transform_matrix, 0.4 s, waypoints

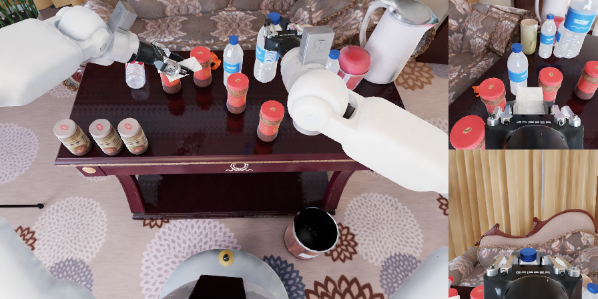R 663 -84 359, 97 21 -15, 20 -98 -4, 29. L 669 138 193, 40 -64 -66, -85 -53 1, 50. Camera 74 -1 764, 49 3 -87, 5 -100 0
right matrix: 0.157 0.203 0.966 0.663 -0.004 -0.978 0.207 -0.084 0.988 -0.036 -0.153 0.359; gripper: 0.029
left matrix: 0.359 -0.845 0.395 0.669 -0.556 -0.534 -0.637 0.138 0.750 0.009 -0.662 0.193; gripper: 0.050

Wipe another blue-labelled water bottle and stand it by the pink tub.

right matrix: 0.172 0.117 0.978 0.658 -0.014 -0.993 0.121 -0.149 0.985 -0.034 -0.169 0.327; gripper: 0.000
left matrix: 0.370 -0.827 0.422 0.682 -0.543 -0.562 -0.624 0.130 0.754 0.002 -0.657 0.227; gripper: 0.007
